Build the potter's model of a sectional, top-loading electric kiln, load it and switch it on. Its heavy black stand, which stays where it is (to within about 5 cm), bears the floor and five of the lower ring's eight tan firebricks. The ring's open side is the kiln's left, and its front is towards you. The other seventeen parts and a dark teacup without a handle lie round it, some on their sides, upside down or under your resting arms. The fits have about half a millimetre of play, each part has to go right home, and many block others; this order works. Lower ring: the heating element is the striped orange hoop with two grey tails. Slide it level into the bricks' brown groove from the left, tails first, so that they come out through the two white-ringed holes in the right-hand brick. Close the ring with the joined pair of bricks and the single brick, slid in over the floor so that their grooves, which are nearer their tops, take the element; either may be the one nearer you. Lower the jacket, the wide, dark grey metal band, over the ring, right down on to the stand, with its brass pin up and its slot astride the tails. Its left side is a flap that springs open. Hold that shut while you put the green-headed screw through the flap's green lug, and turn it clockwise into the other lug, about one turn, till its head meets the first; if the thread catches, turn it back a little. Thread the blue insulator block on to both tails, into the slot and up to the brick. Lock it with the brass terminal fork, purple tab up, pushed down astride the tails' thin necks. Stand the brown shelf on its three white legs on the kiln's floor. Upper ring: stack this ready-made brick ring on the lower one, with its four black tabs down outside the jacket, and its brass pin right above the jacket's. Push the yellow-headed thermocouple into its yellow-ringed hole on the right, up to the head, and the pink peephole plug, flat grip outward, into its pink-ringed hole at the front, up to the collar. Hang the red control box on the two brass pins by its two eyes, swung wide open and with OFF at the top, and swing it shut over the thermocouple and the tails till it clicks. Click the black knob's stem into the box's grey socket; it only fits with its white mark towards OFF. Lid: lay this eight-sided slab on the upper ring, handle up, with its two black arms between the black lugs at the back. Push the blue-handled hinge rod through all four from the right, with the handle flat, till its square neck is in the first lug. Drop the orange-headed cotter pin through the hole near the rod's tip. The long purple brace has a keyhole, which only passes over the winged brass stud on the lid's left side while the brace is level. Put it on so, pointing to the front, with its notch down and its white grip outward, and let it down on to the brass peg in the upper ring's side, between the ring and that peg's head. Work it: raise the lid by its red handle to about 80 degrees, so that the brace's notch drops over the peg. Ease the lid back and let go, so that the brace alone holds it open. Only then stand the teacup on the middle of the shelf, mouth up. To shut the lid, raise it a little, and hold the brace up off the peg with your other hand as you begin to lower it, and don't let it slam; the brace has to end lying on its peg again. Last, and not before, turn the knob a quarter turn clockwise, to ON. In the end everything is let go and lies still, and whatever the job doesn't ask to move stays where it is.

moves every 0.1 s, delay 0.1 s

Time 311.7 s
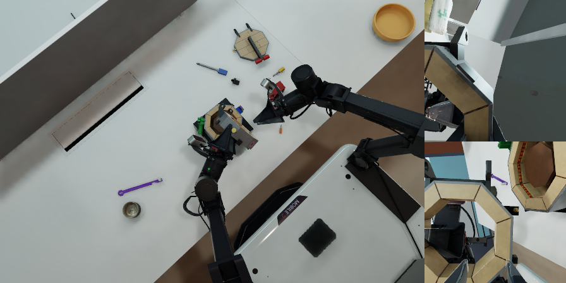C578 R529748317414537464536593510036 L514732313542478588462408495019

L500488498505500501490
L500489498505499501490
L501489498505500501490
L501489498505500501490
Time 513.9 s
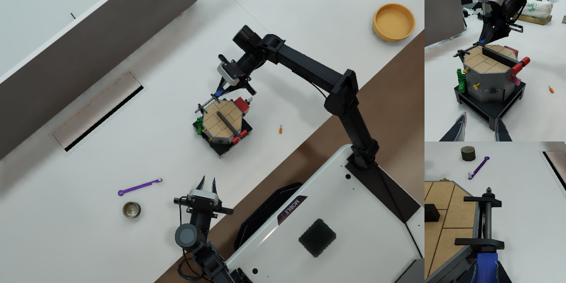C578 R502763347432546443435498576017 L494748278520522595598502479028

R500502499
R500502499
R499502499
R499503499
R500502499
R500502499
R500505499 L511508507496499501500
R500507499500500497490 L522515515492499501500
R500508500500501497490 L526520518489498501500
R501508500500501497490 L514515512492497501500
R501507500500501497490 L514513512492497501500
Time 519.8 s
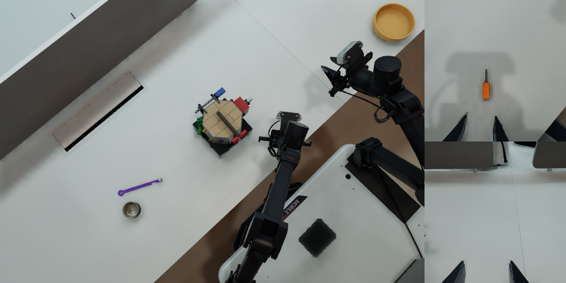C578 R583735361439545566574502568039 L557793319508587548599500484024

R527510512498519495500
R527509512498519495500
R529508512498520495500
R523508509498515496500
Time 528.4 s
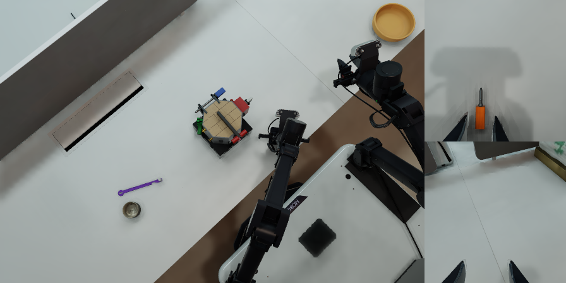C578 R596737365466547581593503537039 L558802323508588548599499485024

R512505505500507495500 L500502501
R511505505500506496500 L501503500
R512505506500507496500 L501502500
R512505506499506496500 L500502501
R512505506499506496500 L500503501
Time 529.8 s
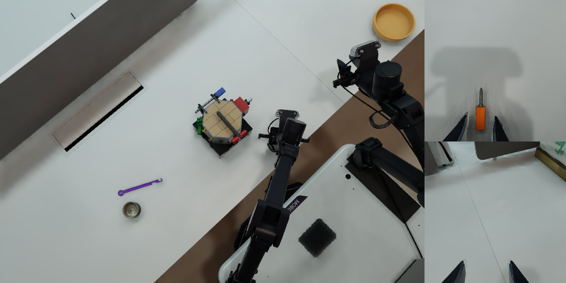C578 R596737365466547582593503537039 L558802323508588548599499485024

R512505505499506496500 L500502501
R511504505500506496500 L500502501
R512504505500506495500 L501502500500501500477
R512504505500506495500 L501501500500501500477
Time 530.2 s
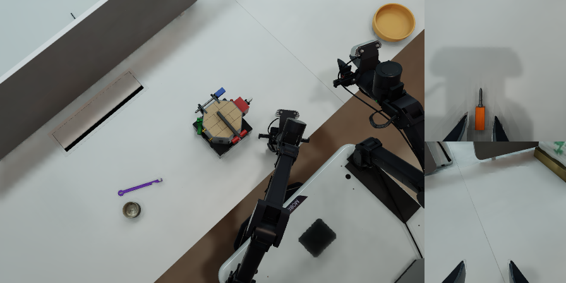C578 R596737365466547582593503537039 L558803323508588547599499485017

R511505505499506496500 L500501500500500500490
R511505505499506496500 L500501500500500500494
R511504505500506496500 L500501500500500500494
R512504505500506495500 L499501500500500500494
R512504505500506495500
R511504505500506496500
R511504505499506496500
R511504505500506496500
R511504505500506496500
R512504505500506496500
R512505505499506495500
R511505505500506495500
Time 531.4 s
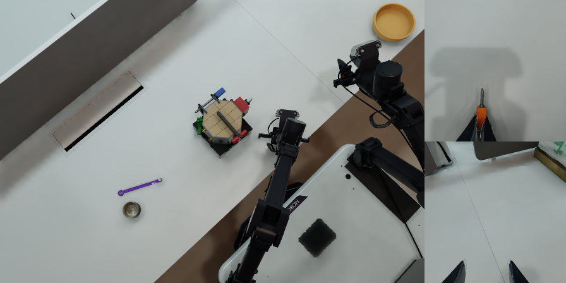C578 R596736365466547582593503537039 L558803324508587548599499485007

R511505505500506496500
R512505505500506496500
R512505505499506496500
R511505505499506495500
R511505505499506495500
R512504505500506496500
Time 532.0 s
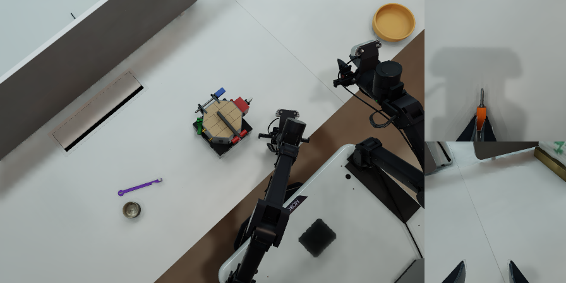C578 R596737365466547582593503537039 L558803324508587548599499485007

R512504505500506496500
R511504505500506496500
R511505505500506495500
R511505505500506495500
R512505505499506496500
R512505505499507496500
R511505505500506496500
R512505505500506495500
R512505505500506495500
R512505505499506496500
R512505505499506496500
R511505505499506495500 L501486499
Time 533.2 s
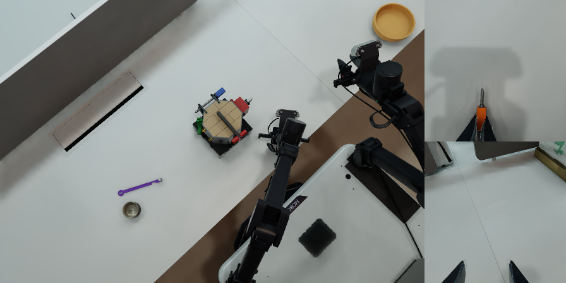C578 R596736365466547582593504537039 L558803324508587548599499485007

R511505505500506495500 L501471499500500499494
R512505505500507495500 L504461498500497492494
R512504505500507496500 L509454500501493485494
R512505506500507496500 L511455498500491481494
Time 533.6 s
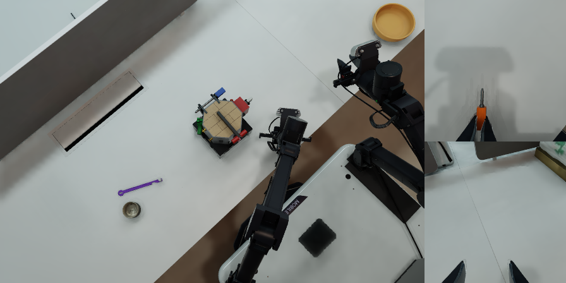C578 R596737365466547581593503537039 L559795322512588546599494486007

R512505506500506495500 L509457496499490480494
R512505506500506495500 L507455495499490480494
R512505505499506496500 L506452495499489480494
R512505505499506496500 L504451495499489480494
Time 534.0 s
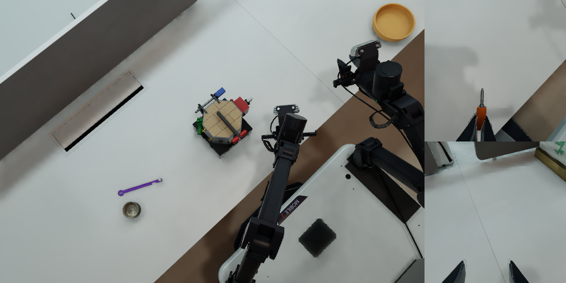C578 R596737365466547582593503537039 L563780320527585546596471499007

R512505505500506496500 L502451494499489480494
R512505505500506495500 L497453494498488481494
R511505505500507495500 L495453495498487481494
R511505505499506496500 L491456496498487482494
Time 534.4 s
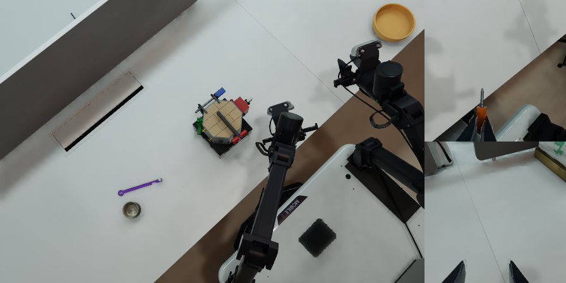C578 R596736365466547582593503537039 L563765318539579548585449514007

R512505506499507496500 L488458497497486482494
R512505505500506495500 L484462500497485483494
R512504505500506495500 L482465501497485483494
R512504505500506496500 L481471503496485484494
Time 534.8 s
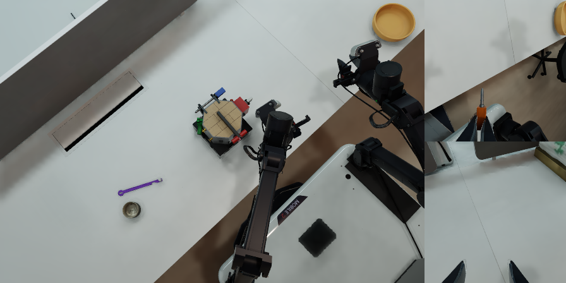C578 R596737365466547582593503537039 L558751317545572552569434531007

R512505505499506496500 L479474504496485484494
R511505505499506496500 L478478505495484485494
R511505505500506495500 L477479506495484485494
R512505505500506495500 L476482508495485485494
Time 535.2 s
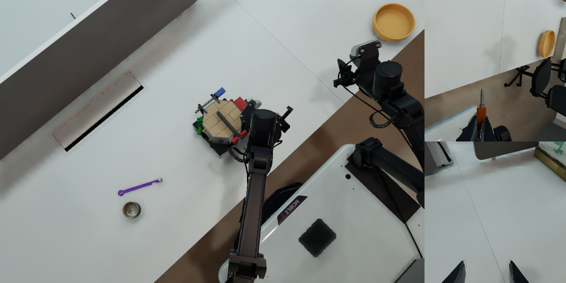C578 R596737365466547582593503537039 L550745319547568556548427549007

R512504505500506496500 L475485509495485485494
R511505505499506496500 L475489509495485485494
R511505505499506496500 L476494509494485485494
R512505505500506495500 L475495511494486484494
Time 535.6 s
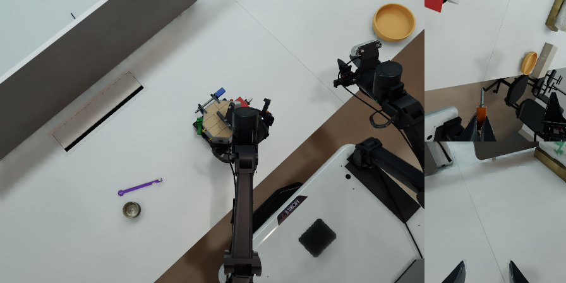C578 R596737365466547582593503537039 L540741322547565560523425562007

R512504505500506495500 L475495512494486484494
R512504505500506496500 L474496511494486484494
R511505505499506496500 L475497510494486484494
R511505505500506496500 L475498510494487484494
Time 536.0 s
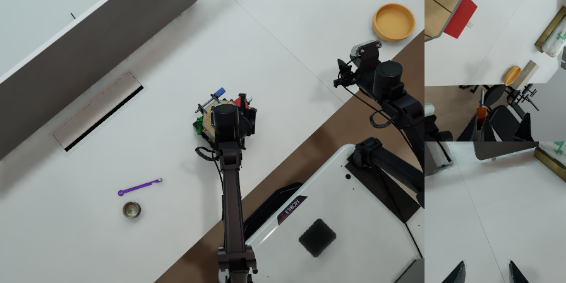C578 R596737365466547582593503537039 L529741326547562563497430572007

R511505505500506495500 L474498510494487484494
R512504505500506495500 L474499509494487484494
R511505505499506496500 L474500508494487484494
R511505505499506496500 L474501508494488483494
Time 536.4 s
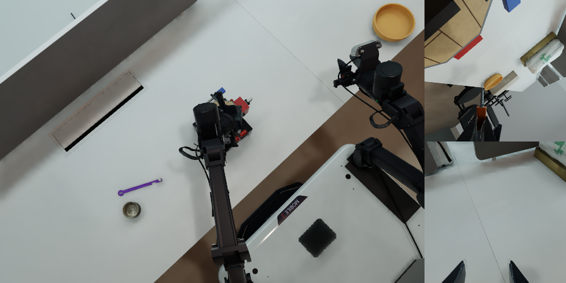C578 R596737365466547582593503537039 L519742330547560565471441575007

R511505505500506496500 L474501508494488483494
R512504505500506495500 L473501507494488483494
R512504505500506495500 L474501506494488483494
R511505505500506495500 L474502505494489483494
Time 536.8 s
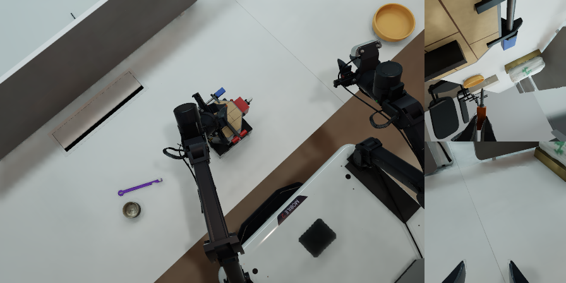C578 R596737365466547582593503537039 L506745332548557567445460573007

R511505505499506496500 L474502504494489483494
R512504505499507496500 L474502503494489482494
R512504505500506496500 L475502502495489482494
R512504505500506495500 L485499502497493488494
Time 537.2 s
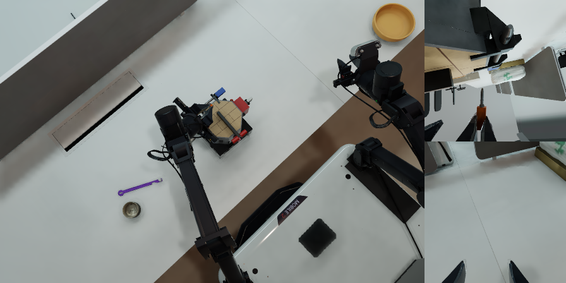C578 R596737365466547581593503537039 L497748333548554569430477567007

R511504505500506495500 L488499502498495490494
R511505505499506496500 L488500502498496490494
R512505505500507496500 L488499501498496490494
R512505505500506495500 L488499501498496492494
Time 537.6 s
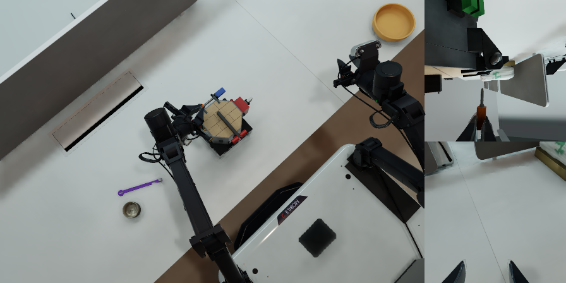C578 R596737365466547581593503537039 L490749334549551570422490562007

R512504506500507495500 L494499501499497494494
R512505506500507495500 L499501501500499495494
R513505506500507496500 L500502501501500497494
R513504506500506496500 L498502501501499497494
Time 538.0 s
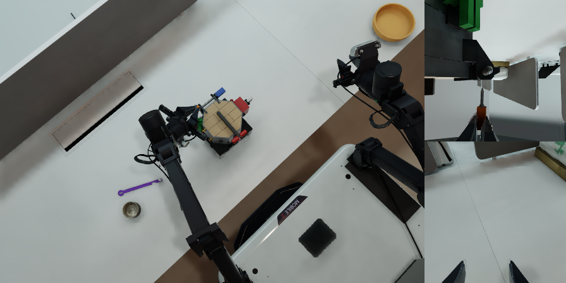C578 R596737365466547582593503537039 L487752334550550571419497559007

R512504505500506496500 L497503501
R511504505499506496500 L498501502
R511505505499506495500 L500497502
R511505505500506495500 L501496502
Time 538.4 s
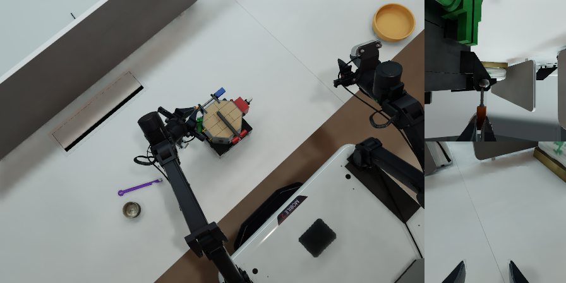C578 R596737365466547582593503536039 L486754334549550571419498558007

R512505505500506495500 L501496501
R512504505500506496500 L501496501
R511505505499506496500 L501496501
R511505505499506496500 L501496501
R511505505500506495500 L502496501
R512504505500506495500 L501496501
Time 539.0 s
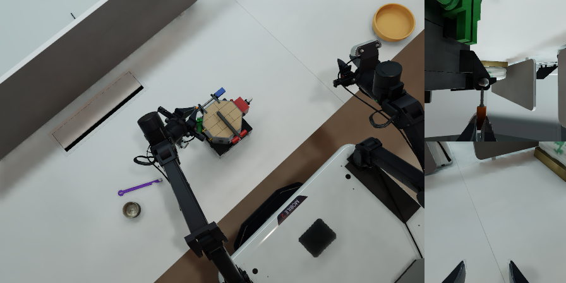C578 R596737365466547582593503537039 L486753334550549571419498558007

R512504505500506496500 L501497501
R511504505500506496500 L501497501
R512505505500506496500 L501497501
R512505505500506496500 L501496501
R511505505499506496500 L501497501
R511505505499506496500 L501497501
R511505505500506495500 L501497501
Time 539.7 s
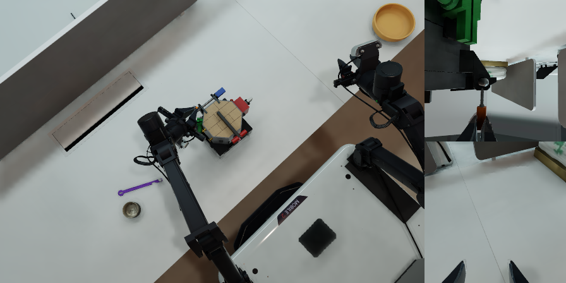C578 R596737365466547582593503537039 L486753334550549571419498558007

R511504505500506495500 L501497501
R512504505500506496500 L501497501
R512504505500507496500 L501497501
R511504505500506496500 L501497501
R512505506500506495500 L501498501
R512505506500506495500 L500498501
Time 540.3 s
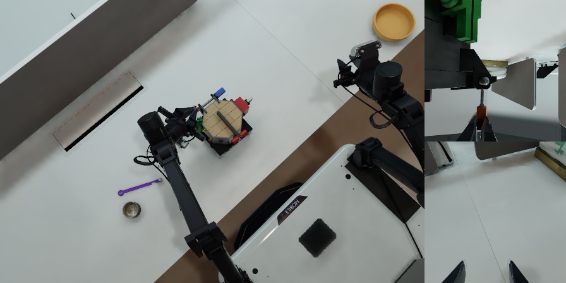C578 R596737365466547582593503537039 L486753334550549571419498558007

R512505506499506496500
R511504506499507496500
R511504505500506496500
R512504504500506495500
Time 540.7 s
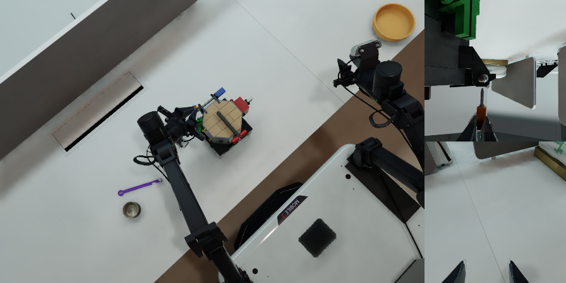C578 R596737365466547581593503537039 L486753334550548572419498558007

R512504505500506495500
R511505505499506495500
R512505505500506496500
R512505505500507496500
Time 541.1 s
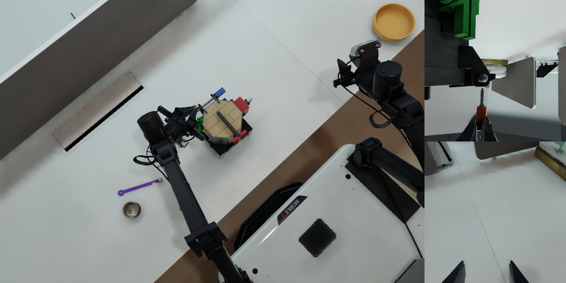C578 R596737365466547581593504537039 L486753334550548572419498558007

R511505505500506496500
R512505506499507495500
R512505506500506495500
R512505505500507495500
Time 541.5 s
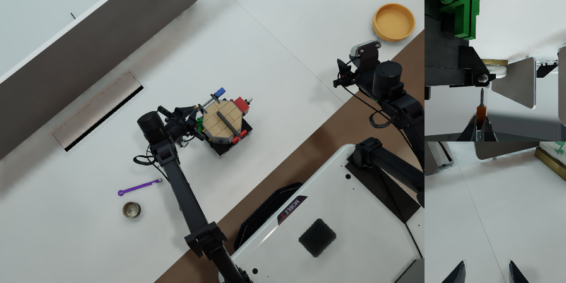C578 R596737365466547581593503537039 L486753334550548572419498558007

R512504505500506496500
R513504506500507496500
R512505505500506496500
R511505505500506495500
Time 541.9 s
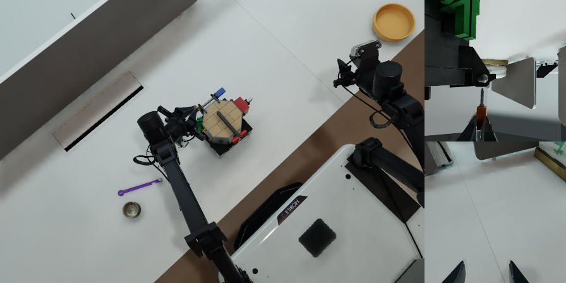C578 R596737365466547582593503537039 L486753334550548572419498558007

R511505505499506495500
R512505506499506496500
R512504505500506496500
R511504505500506496500
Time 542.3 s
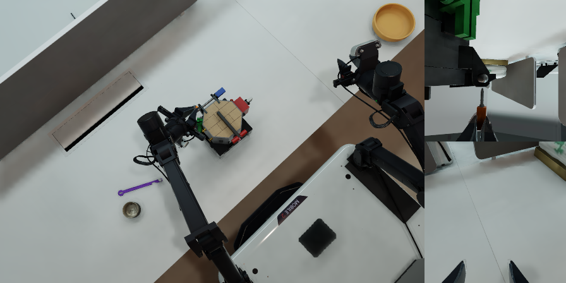C578 R596737365466547582593503537039 L486753334550548572419498558007

R511504505500506495500
R512504505500506495500
R511504505500506496500
R511504505500506496500
R511504505500506496500 L499502501499500497494
R512504505500506496500 L499505501499500496494
R512504505500506496500 L499505500499499497494
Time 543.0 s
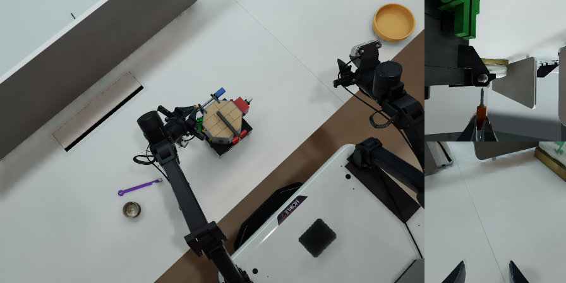C578 R596737365466547582593503537039 L487753335551548571419499559007

R511505505499506495500 L498502500
R511505506499506495500 L498500501
R512505505500506495500 L498499500
R512504505500506496500
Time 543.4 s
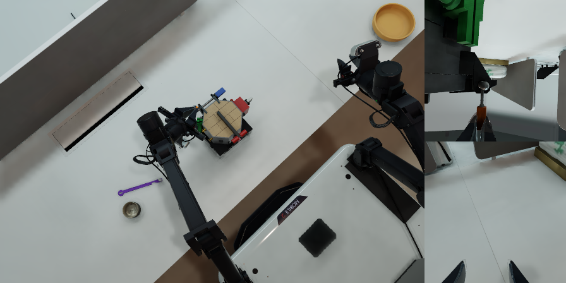C578 R596737365466547581593503537039 L487754334552548571419502558007

R511504505500506496500
R511505505499506496500
R511505505500506496500 L498499500
R511505505500506495500
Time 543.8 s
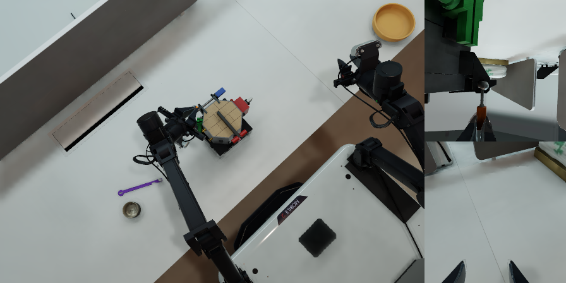C578 R596737365466547582593503537039 L486754335552547571419502558007

R512505505500506495500
R512505505499506496500
R511505505499506496500
R511505505500506496500
R512505505500506495500
R512504505500506495500
R511505505499506496500
R511505505499506496500
R511505505500506495500
R511504505500506495500
R512504505500506496500
R512504505500507496500
R511504505500506496500
R512505506499506495500
R512505506499506495500
R512505505500506496500
R512504504500506496500
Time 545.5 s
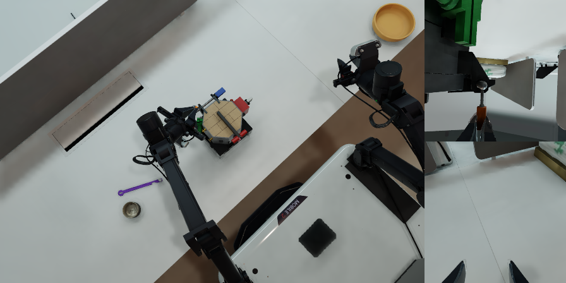C578 R596737365466547582593503537039 L486754335552547571418501558007

R511504505500506496500
R511505505499506495500
R511505505499506495500
R512505505500506496500
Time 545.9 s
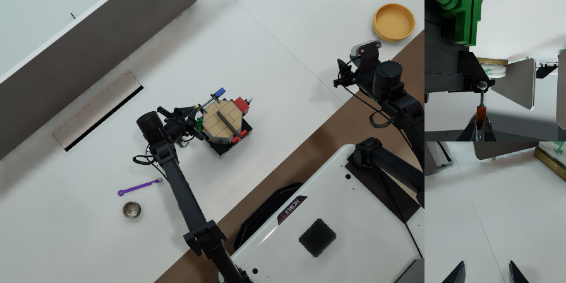C578 R596737365466547582593503537039 L486754335552547571418501558007

R512504505500506496500 L500503501
R511504505500506496500 L500506501
R511505505500506495500 L500508500
R511505505500506495500 L500508501
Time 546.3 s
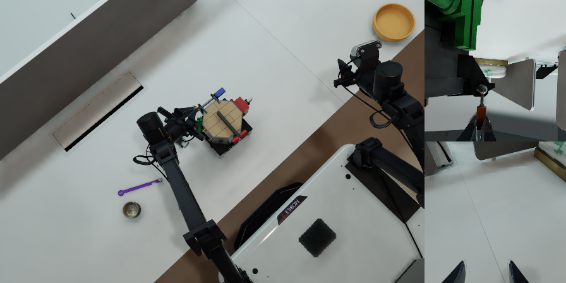C578 R596737365466547582593504537039 L486755335552547571418502558007

R511505505499506496500 L500507501
R512505506499507496500 L500507501
R512505505500506496500 L500508500
R512504505500506495500 L499507500499500500494
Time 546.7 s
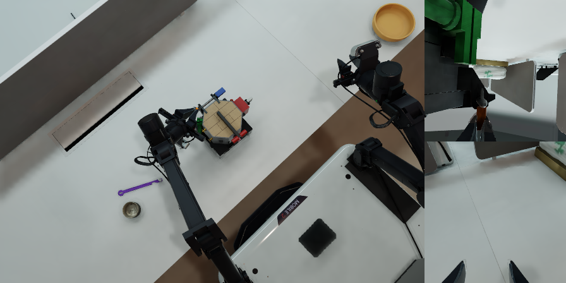C578 R596737365466547581593503537039 L486758335552547572418501558007

R511504505500506495500 L499507500
R511505505499506496500 L499506500
R512504505500507496500 L499507500
R512504505500506496500 L499507500
R512504506500506495500 L499506500
R511505505500506495500 L499506500
R511504505500506496500 L499507500
R512504506500507496500 L499507500
R512504506500507496500 L499506500
R512504506500506495500 L499506500
R512504506500507495500 L499507500
R512504505500506496500 L499507500
R513504505500507496500 L499506500
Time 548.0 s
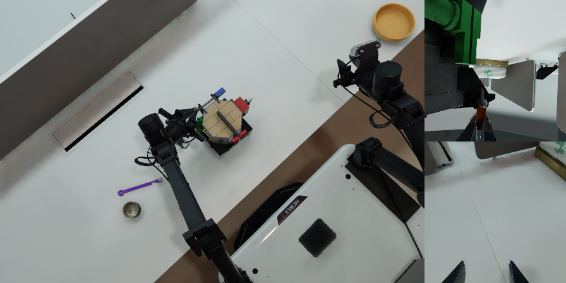C578 R596737365466547581593503537039 L486758334552547572419501558007

R512504505500506496500 L499506500
R511505506500506495500 L499507500
R511505506499506495500 L499507500
R511505506499506496500 L499506500
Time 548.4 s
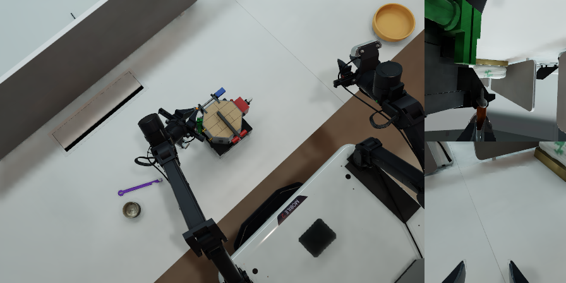C578 R596737365466547581593503537039 L486758334552547572419501558007

R512504505500506496500 L499506500
R512503505500506496500 L499507500
R512504505500506496500 L499507500
R511504505500506495500 L499506500
